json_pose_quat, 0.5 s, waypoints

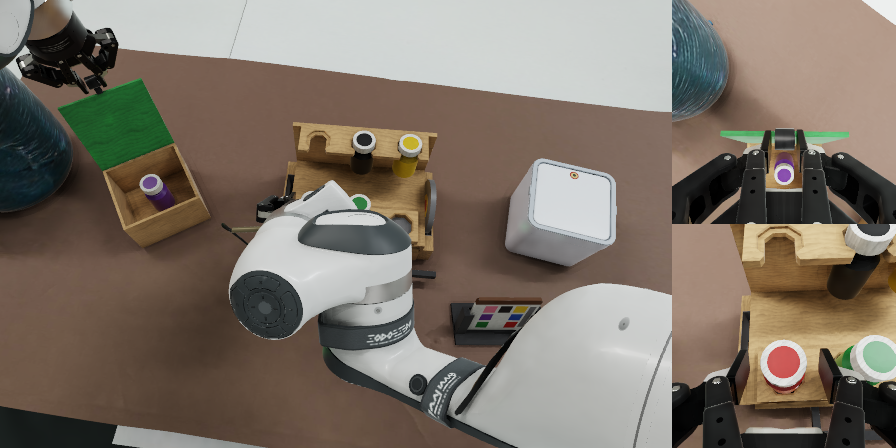R 508 97 153, 70 1 -71, 1 -100 -1, 59. L 625 468 245, 21 16 -97, 59 -81 0, 27. Camera 181 24 777, 42 4 -91, 13 -99 1
{"right": {"position": [0.508, 0.097, 0.153], "rotation": [0.007, -0.925, -0.002, -0.379], "gripper": 0.059}, "left": {"position": [0.625, 0.468, 0.245], "rotation": [0.042, -0.943, -0.306, -0.124], "gripper": 0.027}}

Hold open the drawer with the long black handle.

{"right": {"position": [0.488, 0.076, 0.181], "rotation": [0.006, -0.924, -0.003, -0.382]}, "left": {"position": [0.608, 0.449, 0.279], "rotation": [0.027, -0.956, -0.267, -0.122], "gripper": 0.026}}
